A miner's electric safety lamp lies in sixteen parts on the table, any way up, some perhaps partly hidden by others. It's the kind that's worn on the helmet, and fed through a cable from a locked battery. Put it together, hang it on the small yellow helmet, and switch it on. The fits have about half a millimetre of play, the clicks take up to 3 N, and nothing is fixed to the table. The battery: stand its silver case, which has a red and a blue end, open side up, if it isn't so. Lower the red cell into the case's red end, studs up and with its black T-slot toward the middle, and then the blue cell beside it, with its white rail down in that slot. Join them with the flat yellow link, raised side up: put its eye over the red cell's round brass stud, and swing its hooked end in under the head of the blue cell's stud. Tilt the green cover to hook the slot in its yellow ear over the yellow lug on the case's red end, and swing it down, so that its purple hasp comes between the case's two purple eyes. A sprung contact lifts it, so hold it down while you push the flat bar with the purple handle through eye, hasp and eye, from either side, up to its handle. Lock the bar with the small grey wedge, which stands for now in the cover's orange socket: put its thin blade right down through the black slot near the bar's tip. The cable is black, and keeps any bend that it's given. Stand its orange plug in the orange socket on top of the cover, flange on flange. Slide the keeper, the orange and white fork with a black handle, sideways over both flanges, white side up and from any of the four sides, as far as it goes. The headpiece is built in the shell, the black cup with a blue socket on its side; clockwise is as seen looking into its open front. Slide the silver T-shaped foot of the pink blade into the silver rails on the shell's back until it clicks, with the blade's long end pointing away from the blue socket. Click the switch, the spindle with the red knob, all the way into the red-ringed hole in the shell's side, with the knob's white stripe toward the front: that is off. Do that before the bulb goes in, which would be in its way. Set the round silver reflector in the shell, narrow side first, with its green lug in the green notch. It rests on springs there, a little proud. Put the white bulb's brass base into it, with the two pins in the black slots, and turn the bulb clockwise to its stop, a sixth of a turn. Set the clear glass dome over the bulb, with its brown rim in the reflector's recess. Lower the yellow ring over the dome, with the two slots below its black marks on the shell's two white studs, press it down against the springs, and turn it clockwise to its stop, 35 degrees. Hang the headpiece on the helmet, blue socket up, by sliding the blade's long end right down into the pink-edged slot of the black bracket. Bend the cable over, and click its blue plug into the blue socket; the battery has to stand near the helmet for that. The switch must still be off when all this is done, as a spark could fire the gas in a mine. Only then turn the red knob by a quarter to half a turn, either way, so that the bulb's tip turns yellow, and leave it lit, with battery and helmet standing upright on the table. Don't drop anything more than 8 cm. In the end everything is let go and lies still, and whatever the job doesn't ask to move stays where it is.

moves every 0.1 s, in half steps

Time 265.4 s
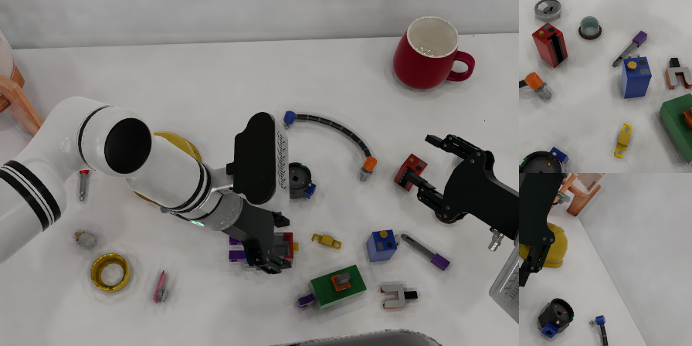C565 R548655331443538573536432564046e613599226 L505679309549587500500500400051e432595268

R543504565502518494500 L458474499
R523500540500510498500 L474484502
R525500538500512498500 L466484499
R536504549500516496500 L449480494
